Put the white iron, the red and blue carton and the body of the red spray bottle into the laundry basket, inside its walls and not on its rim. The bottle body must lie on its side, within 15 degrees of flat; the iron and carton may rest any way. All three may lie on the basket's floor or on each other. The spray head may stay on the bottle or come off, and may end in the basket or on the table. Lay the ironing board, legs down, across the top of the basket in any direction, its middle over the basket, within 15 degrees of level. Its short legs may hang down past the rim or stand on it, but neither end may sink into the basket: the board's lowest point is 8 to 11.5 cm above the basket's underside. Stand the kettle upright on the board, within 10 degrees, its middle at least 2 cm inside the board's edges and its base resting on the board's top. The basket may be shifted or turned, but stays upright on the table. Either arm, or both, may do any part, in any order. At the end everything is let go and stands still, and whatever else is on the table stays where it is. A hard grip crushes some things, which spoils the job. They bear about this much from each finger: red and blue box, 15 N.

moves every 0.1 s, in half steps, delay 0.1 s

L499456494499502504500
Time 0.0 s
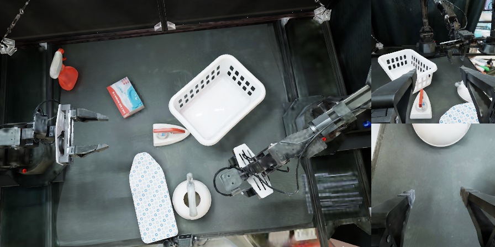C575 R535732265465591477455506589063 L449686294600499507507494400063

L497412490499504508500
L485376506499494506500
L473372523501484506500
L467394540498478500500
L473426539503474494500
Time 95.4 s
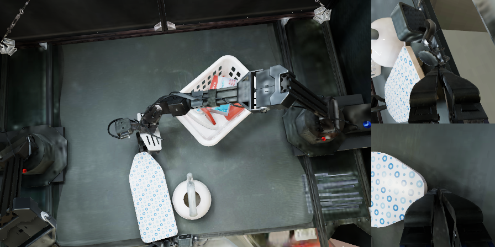C575 R459754290460578452468537587000 L479753221557560556477577440000

R508486469 L509490538506494497500
R508486467 L509490538504494497500
R509486465498494500500 L509490536504494497500
R509486465498494500500 L512490534504494497500
R509486463498494500500 L512490534504494497500
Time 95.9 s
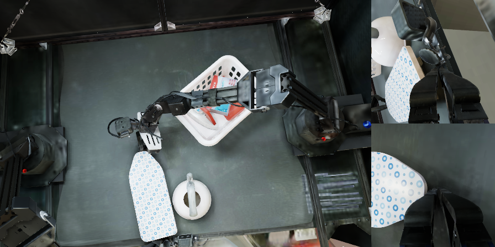C575 R459754291460578453468536588000 L478753222557560556477577441000

R509486465498494500500 L512490534504494497500
R509486465498494500500 L512490534506492497500
R509484463498494500500 L512488534504492497500
R509484463498494500500 L512490534506492497500
R509486461498494500500 L512492534506494497500
R509486461498494500500 L512490534506494497500
R509452461498494500500 L512460534506494497500
R509416461498494500500 L512430534506494497500
R507394459498492502500 L511408536505492495500
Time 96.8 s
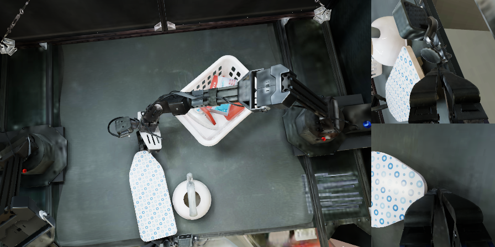C575 R460751291461579453470537588000 L478749222557560556476577441000

R504386456497492504500 L511404538505492495500
R502382456497492504500 L511398538504492497500
R503378450497492504500 L511394536504492497500
R503374450497492504500 L513386536503492494500
R505372448497492506500 L513386536503492494500
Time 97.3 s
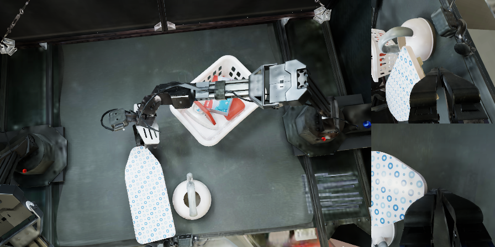C575 R459731292461580454470537588000 L477730223557560556475577442000

R507374446497490506500 L515384540503492494500
R509372449497490506500 L517386543505490495500
R515380460497488504500 L531390556507490495500
R520384468496484503500 L541392570507490495500
R526408485496482503500 L559412590509490493500
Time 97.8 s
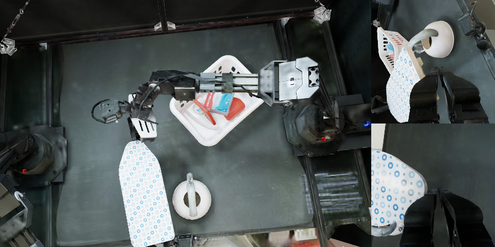C575 R460711293462580453468536587000 L479711224558560555473578443000

R531428494496480503500 L567430604511490493500
R528442486493480505500 L566446599511490493500
R530454484493480505500 L565458601509490493500
R532464484493478505500 L569464604511492493500
R533470482494478503500 L565468603511492493500
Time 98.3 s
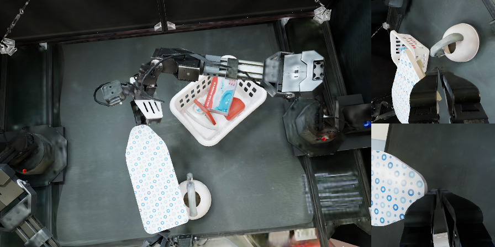C575 R465705303466580450460536585000 L490704235558558557471580447000

R536478487492478501500 L566476610511490493500
R538480489492478501500 L566480613513490494500
R536482487492478501500 L562484613513490494500
R536482487494478501500 L561490617515490496500
R538486487494478501500 L563496619514490498500
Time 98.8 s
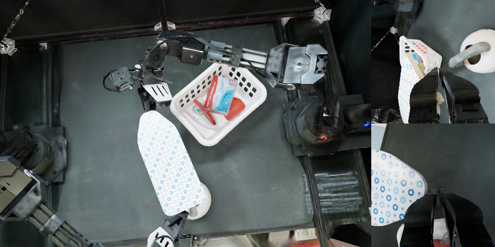C575 R471705312471579447452536580000 L501702247561555557472583451000

R536486485492478501500 L559502617516490498500
R536486487492478501500 L563506623516488500500
R538488489492476501500 L564506625516488500500
R536486487492476501500 L560502625516488500500
R536486489492478499500 L562498629516488500500
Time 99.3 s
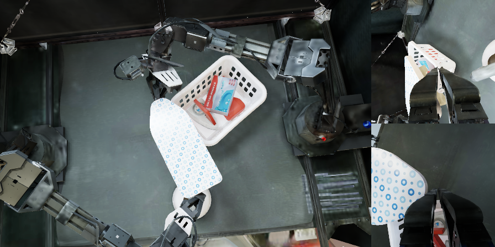C575 R478707322476579444445536575000 L512703259563551558470585457000

R538488491492476499500 L563498633516488500500
R536490489492476499500 L557502633514486500500
R535496493492478497500 L557506637514486498500
R537502493492476497500 L558510641514486498500
R534506490492476497500 L555512638514486500500
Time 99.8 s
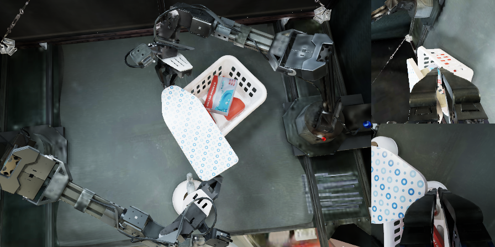C575 R484707330481579441437536569000 L524703270565548559469588464000

R535516494493476495500 L552516644514484500500
R535522493493478495500 L550518644512484500500
R533524492493480495500 L546520641512484500500
R522514483493484495500 L530514629510482499500
R519516478493484495500 L522510622510484499500
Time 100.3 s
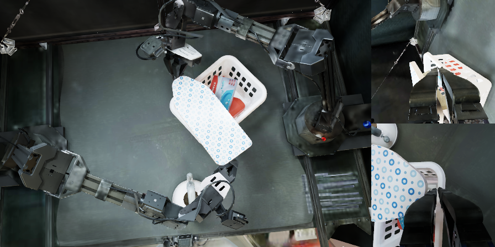C575 R490710338486579440432536563000 L534707280566545560468589468000

R518516474493484495500 L521512620510484501500
R517516476493484495500 L518512623510482501500
R517514476495486493500 L514512621508482499500
R516512474493486493500 L509508618508482499500
R514510472493488495500 L507508616508482499500
